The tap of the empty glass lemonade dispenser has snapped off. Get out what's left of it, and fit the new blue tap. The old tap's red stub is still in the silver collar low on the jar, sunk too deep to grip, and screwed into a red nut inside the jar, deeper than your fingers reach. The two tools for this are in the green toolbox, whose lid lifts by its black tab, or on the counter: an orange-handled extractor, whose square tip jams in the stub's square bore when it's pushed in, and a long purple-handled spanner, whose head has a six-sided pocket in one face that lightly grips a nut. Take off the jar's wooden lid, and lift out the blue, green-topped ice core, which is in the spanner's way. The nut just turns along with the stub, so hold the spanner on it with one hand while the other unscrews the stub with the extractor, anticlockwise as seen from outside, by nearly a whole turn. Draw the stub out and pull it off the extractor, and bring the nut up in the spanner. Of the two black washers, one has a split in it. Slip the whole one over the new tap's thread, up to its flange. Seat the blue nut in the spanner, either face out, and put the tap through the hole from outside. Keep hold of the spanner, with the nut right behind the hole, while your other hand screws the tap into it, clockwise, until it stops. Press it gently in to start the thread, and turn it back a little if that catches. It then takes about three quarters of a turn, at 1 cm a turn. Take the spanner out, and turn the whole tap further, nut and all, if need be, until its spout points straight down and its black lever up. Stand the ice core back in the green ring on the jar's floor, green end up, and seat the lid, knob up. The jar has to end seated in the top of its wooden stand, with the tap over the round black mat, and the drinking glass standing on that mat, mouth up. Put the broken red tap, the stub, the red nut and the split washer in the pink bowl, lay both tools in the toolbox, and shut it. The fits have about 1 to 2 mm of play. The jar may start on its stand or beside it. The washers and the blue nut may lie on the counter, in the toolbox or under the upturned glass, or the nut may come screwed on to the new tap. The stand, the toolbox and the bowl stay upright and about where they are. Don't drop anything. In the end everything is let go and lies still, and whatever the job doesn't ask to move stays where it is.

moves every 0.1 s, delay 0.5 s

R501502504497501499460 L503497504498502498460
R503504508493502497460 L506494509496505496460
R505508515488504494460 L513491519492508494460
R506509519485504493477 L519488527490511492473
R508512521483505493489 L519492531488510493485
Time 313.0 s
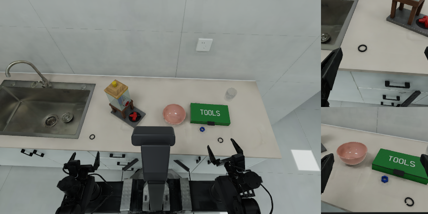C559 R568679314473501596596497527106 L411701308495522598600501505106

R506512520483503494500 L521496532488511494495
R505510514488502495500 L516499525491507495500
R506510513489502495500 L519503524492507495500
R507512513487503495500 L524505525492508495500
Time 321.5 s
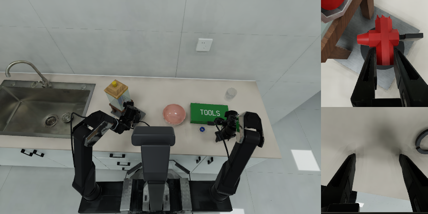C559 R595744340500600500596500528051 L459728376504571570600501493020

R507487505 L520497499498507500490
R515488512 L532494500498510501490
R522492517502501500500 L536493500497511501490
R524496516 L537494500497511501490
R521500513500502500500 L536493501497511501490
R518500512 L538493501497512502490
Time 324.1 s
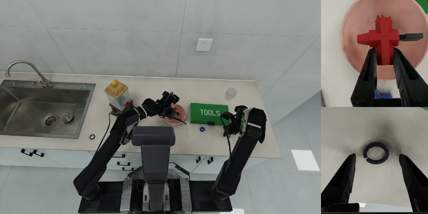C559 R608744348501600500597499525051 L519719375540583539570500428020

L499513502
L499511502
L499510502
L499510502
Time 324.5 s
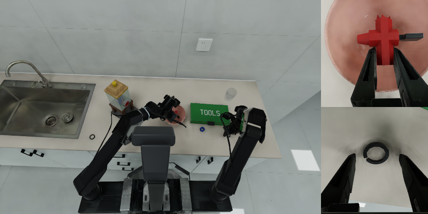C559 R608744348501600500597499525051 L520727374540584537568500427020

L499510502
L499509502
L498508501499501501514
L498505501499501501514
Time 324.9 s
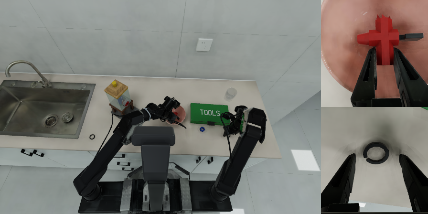C559 R608744348501600500597499525051 L521731374539584537568500427020

L498503502500500501512
L498502501
L498503501
L499503501
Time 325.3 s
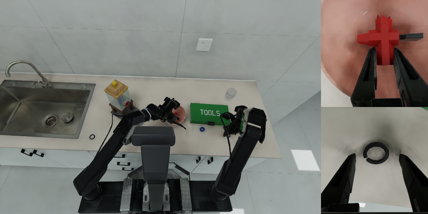C559 R608744348501600500597499525051 L521733375539584537568500427020

L499502501
L499503500
hold
hold
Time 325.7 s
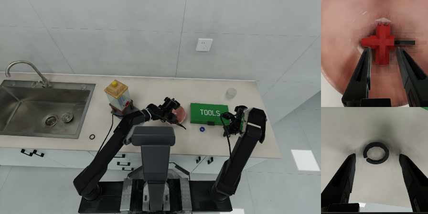C559 R608744348501600500597499525051 L521733375539584536568500427032

hold
L500488500
L500476499501500499500
L500461499502500497500
L498449499503499497500
L488447502505496497517
L478451504507492497517
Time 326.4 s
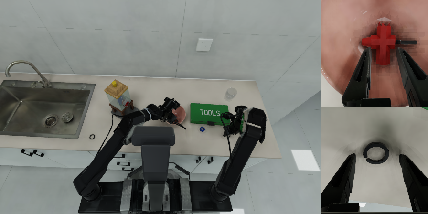C559 R608744348501600500597499525051 L520734375538585536568500426032

L466457503508488497510
L459460503509486497500
L453461503510485497500
L452461504510484497500
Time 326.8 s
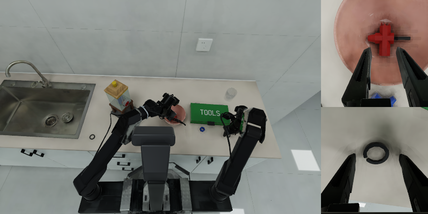C559 R608744348501600500597499525051 L518721375539584538569501427036

L453461504510484497500
L453461506511484497500
L453463507511484496500
L452466506511483495500
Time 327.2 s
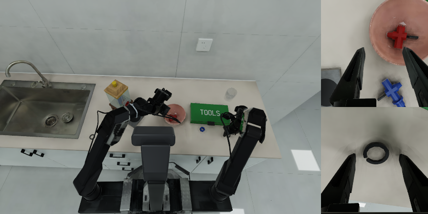C559 R608744348501600500597499525051 L506704377535577554579506439049

L457473504509485495500
L462478502508487496500
L468483501507489497500
L468484501507489497500
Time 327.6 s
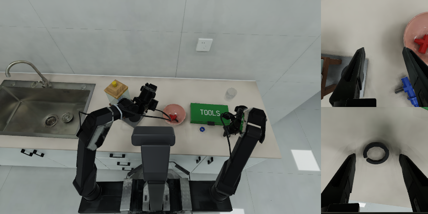C559 R608744348501600500597499525051 L487690380524567571591511459049

L466484502508488497500
L468485502508488497500
L468485502508489496500
L469485502507489496500
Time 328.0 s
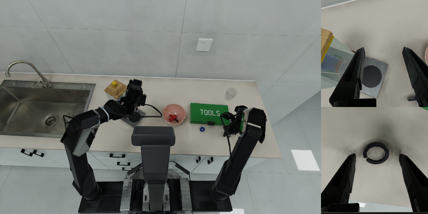C559 R608744348501600500597499525051 L471680382512556582597510479049

L470486502507489497500
L482491501504493498500
L485493501503495498500
L485493501504495498500
